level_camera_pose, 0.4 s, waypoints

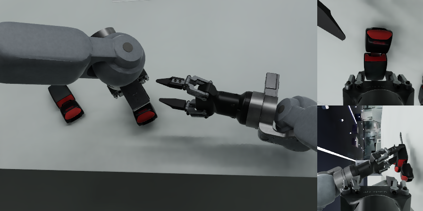R -117 720 528, -95 -6 31, -7 100 -1, 67. L -209 821 619, -10 89 44, -89 11 -43, 49. Camera 862, -14 82 56, 99 17 0
R471680382405494531493600499067 L448705405490589544411511457049

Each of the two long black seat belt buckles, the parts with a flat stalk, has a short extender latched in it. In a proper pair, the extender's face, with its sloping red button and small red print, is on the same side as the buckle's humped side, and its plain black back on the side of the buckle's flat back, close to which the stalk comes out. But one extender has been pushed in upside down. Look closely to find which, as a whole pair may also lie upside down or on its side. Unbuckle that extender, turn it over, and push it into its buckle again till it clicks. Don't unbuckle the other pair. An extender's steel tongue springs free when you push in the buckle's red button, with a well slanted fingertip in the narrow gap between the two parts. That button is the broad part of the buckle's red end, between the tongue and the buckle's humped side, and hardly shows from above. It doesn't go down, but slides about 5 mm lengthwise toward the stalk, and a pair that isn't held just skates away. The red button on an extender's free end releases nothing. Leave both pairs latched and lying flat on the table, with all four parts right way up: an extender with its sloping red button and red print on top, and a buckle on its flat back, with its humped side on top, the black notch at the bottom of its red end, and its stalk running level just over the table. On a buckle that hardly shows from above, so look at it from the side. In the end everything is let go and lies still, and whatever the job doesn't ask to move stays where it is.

R471680382405494532493600498068 L446711407476587543413500451006
